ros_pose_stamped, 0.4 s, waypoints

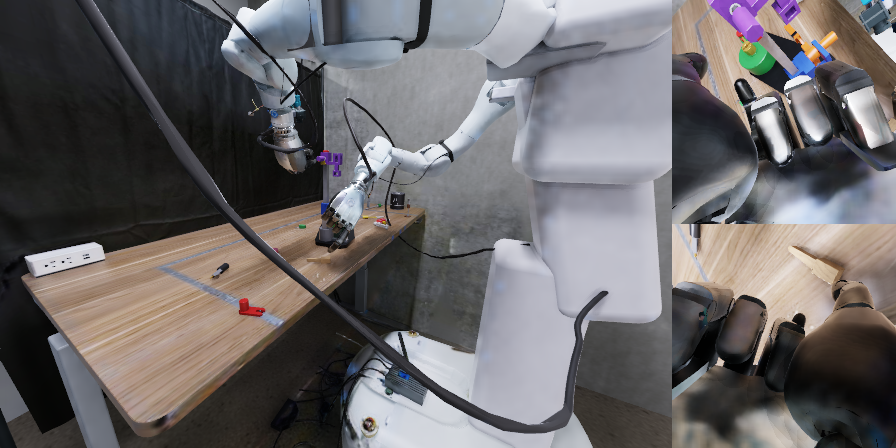R 372 235 59, 46 8 -89, 14 -99 -2, 37, tips -25 -138 245, -24 -188 246, -5 -143 145, 21 -138 143, 37 -147 131. L 525 165 298, 14 -99 -10, -9 8 -99, 30, tips -43 146 231, -43 187 229, -20 155 132, 0 156 130, 15 166 116. Camera 20 779 294, 52 -82 -26, -84 -54 0
right_pose: {position: {x: 0.3724, y: 0.2350, z: 0.0586}, orientation: {x: -0.969, y: -0.064, z: -0.237, w: 0.027}}
right_gripper: {position: 0.0372}
right_thumb: {thumb_x: -0.0245, thumb_y: -0.1380, thumb_z: 0.2451}
right_index: {index_x: -0.0237, index_y: -0.1881, index_z: 0.2461}
right_middle: {middle_x: -0.0051, middle_y: -0.1426, middle_z: 0.1447}
right_ring: {ring_x: 0.0206, ring_y: -0.1375, ring_z: 0.1433}
right_little: {little_x: 0.0367, little_y: -0.1474, little_z: 0.1311}
left_pose: {position: {x: 0.5253, y: 0.1650, z: 0.2978}, orientation: {x: -0.081, y: 0.736, z: -0.672, w: 0.019}}
left_gripper: {position: 0.0299}
left_thumb: {thumb_x: -0.0432, thumb_y: 0.1464, thumb_z: 0.2307}
left_index: {index_x: -0.0425, index_y: 0.1865, index_z: 0.2286}
left_middle: {middle_x: -0.0198, middle_y: 0.1547, middle_z: 0.1324}
left_ring: {ring_x: 0.0002, ring_y: 0.1557, ring_z: 0.1303}
left_little: {little_x: 0.0147, little_y: 0.1659, little_z: 0.1158}

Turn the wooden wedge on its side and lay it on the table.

right_pose: {position: {x: 0.4018, y: 0.2349, z: 0.0162}, orientation: {x: -0.969, y: -0.058, z: -0.237, w: 0.029}}
right_gripper: {position: 0.0356}
right_thumb: {thumb_x: -0.0246, thumb_y: -0.1380, thumb_z: 0.2451}
right_index: {index_x: -0.0238, index_y: -0.1882, index_z: 0.2461}
right_middle: {middle_x: -0.0050, middle_y: -0.1424, middle_z: 0.1449}
right_ring: {ring_x: 0.0205, ring_y: -0.1376, ring_z: 0.1432}
right_little: {little_x: 0.0366, little_y: -0.1475, little_z: 0.1310}
left_pose: {position: {x: 0.5254, y: 0.1650, z: 0.2980}, orientation: {x: -0.081, y: 0.735, z: -0.673, w: 0.019}}
left_gripper: {position: 0.0325}
left_thumb: {thumb_x: -0.0431, thumb_y: 0.1468, thumb_z: 0.2306}
left_index: {index_x: -0.0424, index_y: 0.1863, index_z: 0.2285}
